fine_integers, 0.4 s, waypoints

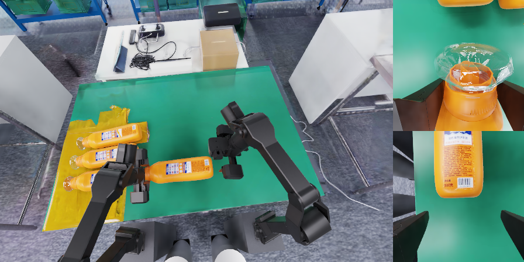R 242 -97 201, -1 36 -93, 100 0 -1, 86. L 230 184 124, 31 -17 -93, 95 0 32, 50. Camera 13 -8 834, 48 -2 -87, -8 -100 -2
24161,-9737,20113,-20252,-20114,-3576,8600,23030,18352,12445,19980,19460,1475,4964

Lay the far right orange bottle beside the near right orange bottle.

23896,-10848,20249,-20297,-20100,-3550,8557,19859,30574,12519,20043,19514,1711,3498
